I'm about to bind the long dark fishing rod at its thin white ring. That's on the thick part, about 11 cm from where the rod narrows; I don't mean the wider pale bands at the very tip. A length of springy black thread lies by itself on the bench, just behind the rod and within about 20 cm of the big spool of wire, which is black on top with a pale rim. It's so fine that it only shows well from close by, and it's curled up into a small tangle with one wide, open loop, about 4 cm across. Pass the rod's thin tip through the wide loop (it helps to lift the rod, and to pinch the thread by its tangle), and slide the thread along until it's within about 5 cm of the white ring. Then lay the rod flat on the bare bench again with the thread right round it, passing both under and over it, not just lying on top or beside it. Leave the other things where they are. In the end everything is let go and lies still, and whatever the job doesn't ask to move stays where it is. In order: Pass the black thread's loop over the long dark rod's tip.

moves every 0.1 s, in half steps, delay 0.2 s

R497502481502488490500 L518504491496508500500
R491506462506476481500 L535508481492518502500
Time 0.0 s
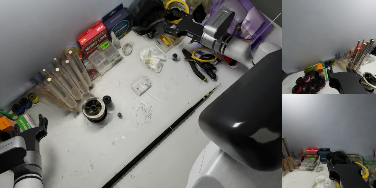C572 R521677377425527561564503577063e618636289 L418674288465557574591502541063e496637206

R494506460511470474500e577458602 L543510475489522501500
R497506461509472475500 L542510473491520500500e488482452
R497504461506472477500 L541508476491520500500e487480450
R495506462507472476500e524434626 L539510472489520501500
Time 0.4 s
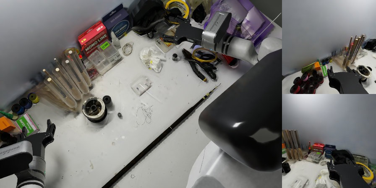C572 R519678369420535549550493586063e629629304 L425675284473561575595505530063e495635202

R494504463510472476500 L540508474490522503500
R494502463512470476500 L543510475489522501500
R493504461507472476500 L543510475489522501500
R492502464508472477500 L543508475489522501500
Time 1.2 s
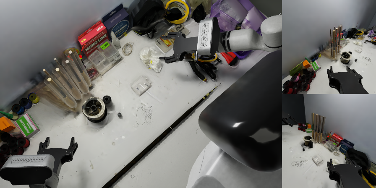C572 R516681350422559521506474596063e625605345 L442679275494571571600509499063e492630190

R487500459508472477500 L543508475491520500500
R486500457507470478500 L543508475491522500500
R486500457507470478500e424450527 L542510473489522501500
R489502458507472478500e424456518 L543510475489522501500
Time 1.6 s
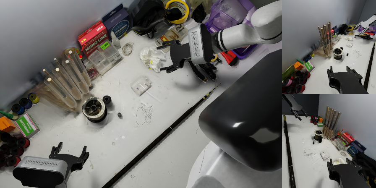C572 R515682341430571509482471594063e610593356 L451680270504575566598510483063e491628187

R489506454504474478500 L541510476489522501500
R488506456506472477500 L540510477489522501500
R486506457507470478500 L539512475490520503500
R487506459507470478500e419466489 L538514477492520502500
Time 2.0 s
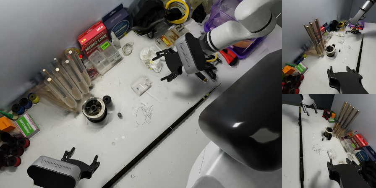C572 R513684333442582499459472586063e593583360 L459682265513580559594509468063e490626185

R490512456506472477500 L539518475489522501500
R489514454504476478500 L539518475489522501500
R489520449506474477500 L539520475489522501500
R491526450506474477500 L540524474489520501500
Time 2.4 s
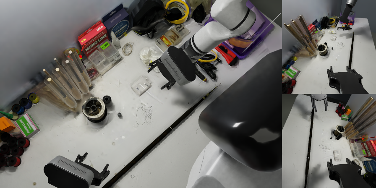C572 R511686325457590493437476573063e576575357 L467685260520584551588507453063e490625184

R491528450506474477500e427512462 L540528474489522501500
R493532454506474477500 L539528475489522501500
R496520468501486486500 L522518486494512501500
R498518471500488487500 L518514491496510502500
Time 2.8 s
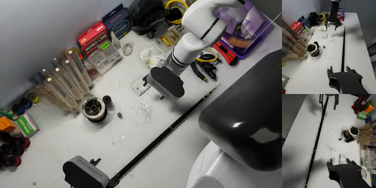C572 R509691316474596491420484558063e561576351 L476690255526587541580504440063e489624183

R499520478503482485500e481544481 L521518489494514501500
R496518471503484485500e482554480 L525520487494514501500
R506516481502494490500 L512510493496508502500
R505514484501494493500 L511508494497506499500
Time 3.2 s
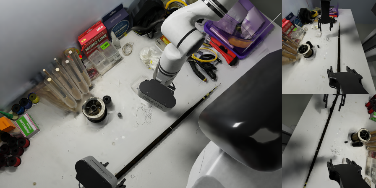C572 R508694312483598490413490548063e554579346 L480693253529589536575502434063e489625183

R500512487501490493500 L511510492497506499500
R496510484501492493500e494538485 L511510492496506500500
R499508485501494493500e498542488 L511510494496506502500
R505512488502494492500 L510508497498506501500
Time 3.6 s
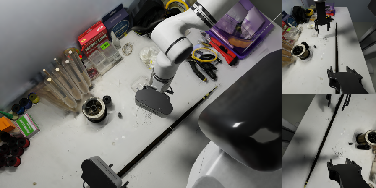C572 R508697308491599491409495542063e551585342 L482696251531590532571501429063e489625184

R501512488502492492500 L510508497498506501500
R497508486502492495500 L509508495498506501500
R499504489e498518492 L506504499
R502500495e504516500
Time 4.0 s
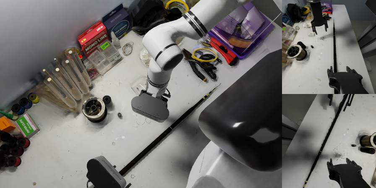C572 R508699306496600492407499537063e550591339 L484698250531591529568500427063e489625184

hold
hold
hold
hold
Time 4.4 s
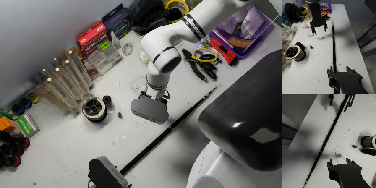C572 R508700306497600492407500536063e550593338 L485698250531591528567500426063e490625184

hold
hold
hold
hold
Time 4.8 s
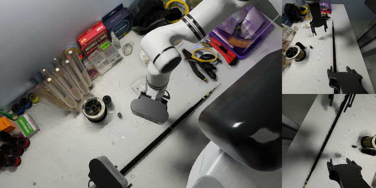C572 R508700305497600492407500536063e550593338 L485698250531591528567500426063e490625184

hold
R491518500 L500520509500500500485
R482532500 L500536516500500500485
R483536498 L500536518499500498490
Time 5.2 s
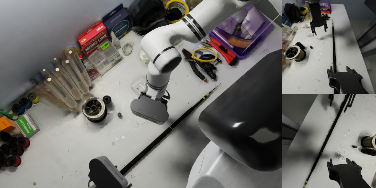C572 R507700306497600492407500536063e550593338 L485699250531591528567500426061e490626185

R489530497 L501528515
R495522498e502526487 L501520511
R497518499e505524493 L500518504
R502516499 L498518501
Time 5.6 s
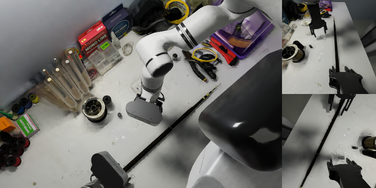C572 R504706306497600492407500536063e548598334 L485705253532591528567500426049e490628188

R500516500 L500516500
R498514501 L500514500
R500514500 L500514500
R500510500 L500510500
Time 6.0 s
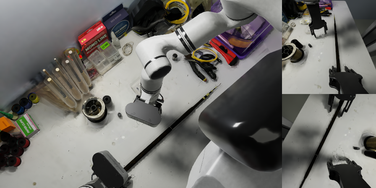C572 R504709306497600492407500536063e549601332 L485708254532591528567500426049e490629189

R501508502 L502508499
R499510503 L500508500
R501508502500498500460 L501506497500500500460
R500504500500498500460 L499502498500500500460
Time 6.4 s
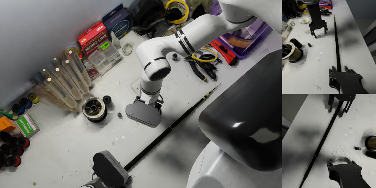C572 R504710305497600492407500536063e549602332 L485710254532591528567500426049e490629189

R501500502500500500460 L501502497500500500464
R501500502500500500468 L501500497500500500483
R501500502500500500477 L501500497500500500486
R500500500500500500477 L501500497500500500486
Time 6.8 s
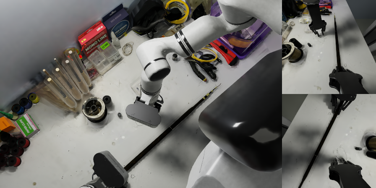C572 R504711305497600492406500535024e549603331 L485711254531591528567500425015e491629190

R498500501500500500477 L502500499500500500486
hold
hold
hold
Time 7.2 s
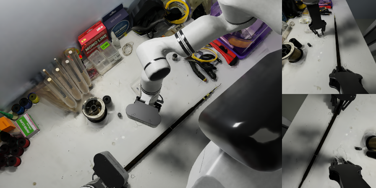C572 R504711306497600492406500535024e549603331 L485711254531591528567500425015e491629189

hold
R500470500 L500494500
R500440500 L500486500
R497454504 L498488501
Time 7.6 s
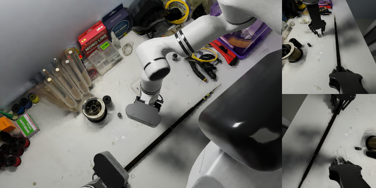C572 R504710305497600492406500535024e549602332 L485710254531591528567500425015e491629189

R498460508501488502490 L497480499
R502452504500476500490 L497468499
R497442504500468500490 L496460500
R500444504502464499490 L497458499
